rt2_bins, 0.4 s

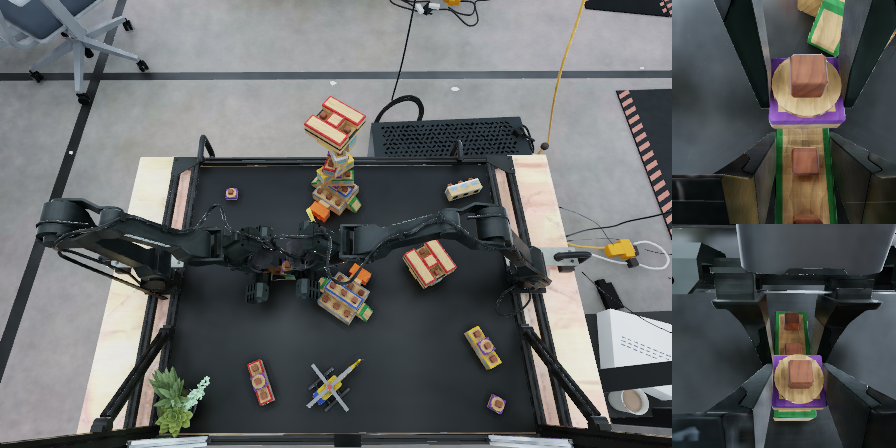R 19 136 66, 1 76 -65, 100 -1 0, 31. L 19 161 27, 0 -66 -75, -100 0 0, 31. Camera -295 17 1010, 41 0 -91, 0 -100 0

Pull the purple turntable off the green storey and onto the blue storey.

0 129 131 137 129 129 128 254 128 127 134 117 128 130 255
